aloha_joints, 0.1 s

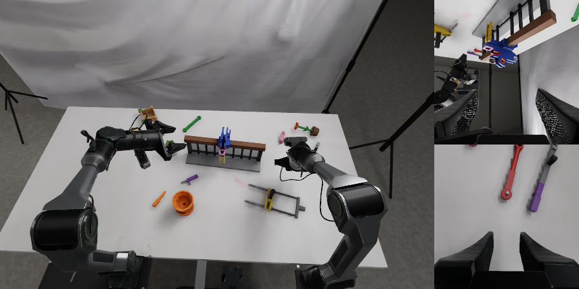R joints -2 108 -65 -29 41 39, 394 -272 80, 33 -24 -91, -11 -97 22, 33. L joints 8 87 -61 -65 56 -85, 367 176 270, 49 -71 -51, 83 56 1, 74. Camera -98 10 910, 57 4 -82, 6 -100 0
[0.133, 1.518, -1.073, -1.129, 0.976, -1.492, 0.74, -0.041, 1.881, -1.127, -0.507, 0.715, 0.680, 0.33]

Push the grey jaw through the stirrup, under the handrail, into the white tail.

[0.133, 1.518, -1.073, -1.129, 0.976, -1.492, 0.74, -0.211, 1.937, -1.133, -0.467, 0.556, 0.837, 0.34]
